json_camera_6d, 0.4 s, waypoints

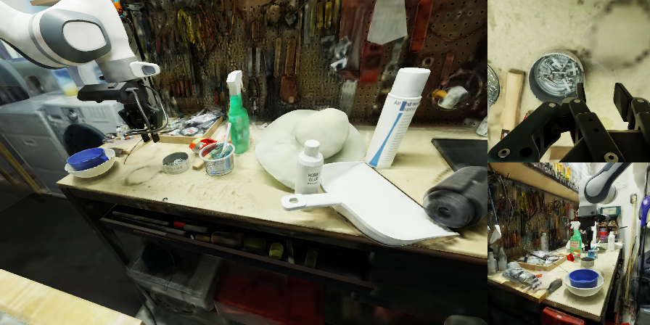R -281 -74 602, 11 83 55, -95 -7 31, 35. Camera 365, -8 -83 -55
{"arm": {"position": [-0.281, -0.074, 0.602], "rotation": [-0.299, 0.553, -0.778, -0.947, -0.074, 0.311], "gripper": 0.035}}

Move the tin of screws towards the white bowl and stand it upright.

{"arm": {"position": [-0.265, -0.075, 0.615], "rotation": [-0.289, 0.555, -0.780, -0.954, -0.095, 0.286], "gripper": 0.034}}
